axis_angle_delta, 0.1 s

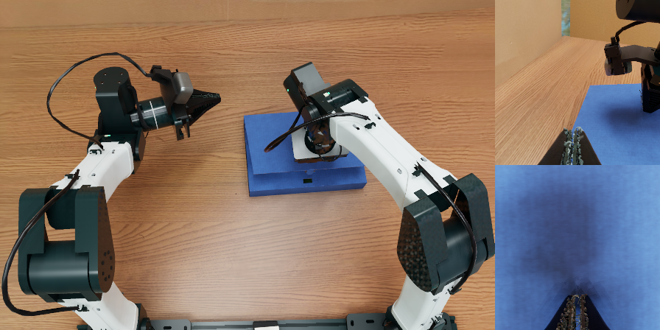R 345 -107 98, 9 -4 -99, 6 -100 5, 0. L 421 92 199, 30 -95 -11, -95 -31 3, 0. Camera 20 33 895, 36 0 -93, -3 -100 -1

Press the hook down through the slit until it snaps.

right position: -1.5 0.4 -1.5; rotation: 0.82 0.50 0.28 1.9
left position: 0.0 0.0 0.0; gripper: 0.0
